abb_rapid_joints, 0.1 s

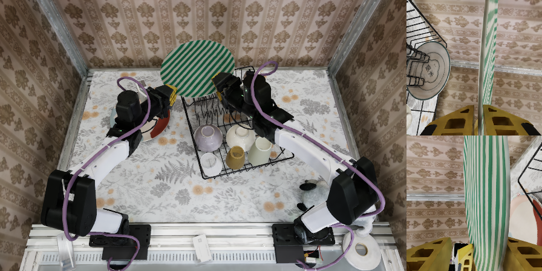R joints 34 87 70 2 -4 80, 401 -16 318, 75 60 -26, -11 -27 -96, 40. L joints -15 79 47 26 25 -92, 403 121 283, 75 -65 -11, 14 0 99, 2. Camera -164 24 992, 49 0 -87, 0 -100 0
T_ROB_R: MoveAbsJ [34.0,86.8,70.0,2.1,-4.3,80.4], vmax, fine, tool0;
T_ROB_R: g_MoveTo 39.9;
T_ROB_L: MoveAbsJ [-15.3,79.5,47.0,26.2,25.2,-92.1], vmax, fine, tool0;
T_ROB_L: g_MoveTo 2.4;

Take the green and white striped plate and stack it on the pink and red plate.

T_ROB_R: MoveAbsJ [34.2,80.8,66.0,-4.1,-1.7,78.8], vmax, fine, tool0;
T_ROB_R: g_MoveTo 39.5;
T_ROB_L: MoveAbsJ [-10.6,76.5,44.9,24.2,28.7,-91.4], vmax, fine, tool0;
T_ROB_L: g_MoveTo 0.0;
